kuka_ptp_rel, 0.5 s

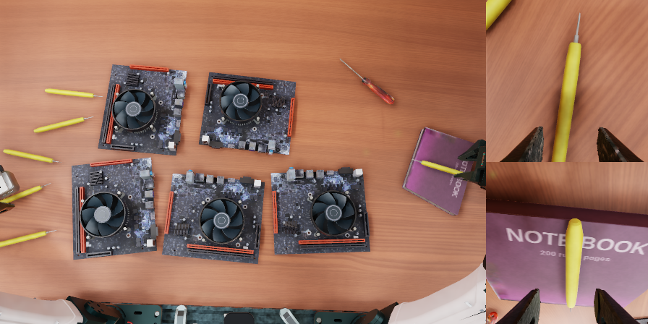R joints -39 124 94 -66 -18 64, 330 -453 57, 11 31 -94, -96 26 -3, 35. L joints 54 116 76 -58 18 114, 232 491 37, 18 -28 -94, -85 -53 0, 34. Camera 148 1 863, 21 0 -98, 4 -100 1

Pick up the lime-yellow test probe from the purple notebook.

R: PTP_REL {A1 -0.16, A2 2.03, A3 -0.24, A4 1.70, A5 -0.14, A6 0.23}
R: GRIP(34.3)
L: PTP_REL {A1 -0.02, A2 2.72, A3 0.50, A4 0.98, A5 -0.27, A6 0.10}
L: GRIP(34.1)
